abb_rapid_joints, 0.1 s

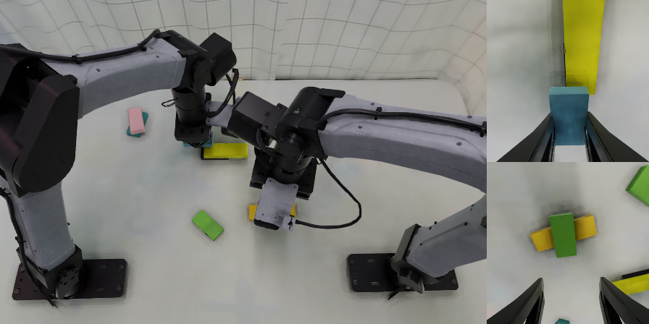R joints 57 90 63 -60 0 -109, 149 -75 98, 2 5 -100, 24 97 6, 55. L joints -39 113 82 -59 0 52, 281 81 58, 0 0 -100, -100 2 0, 31. Camera -89 2 716, 43 -2 -90, -2 -100 1
T_ROB_R: MoveAbsJ [57.4,89.6,62.6,-59.6,-0.3,-108.6], vmax, fine, tool0;
T_ROB_R: g_MoveTo 54.9;
T_ROB_L: MoveAbsJ [-39.2,113.3,81.8,-59.0,0.0,52.1], vmax, fine, tool0;
T_ROB_L: g_MoveTo 30.5;

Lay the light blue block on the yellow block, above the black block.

T_ROB_R: MoveAbsJ [60.3,89.7,59.4,-57.6,-0.1,-111.2], vmax, fine, tool0;
T_ROB_L: MoveAbsJ [-39.2,112.9,81.8,-58.8,-0.3,52.2], vmax, fine, tool0;
T_ROB_L: g_MoveTo 0.0;
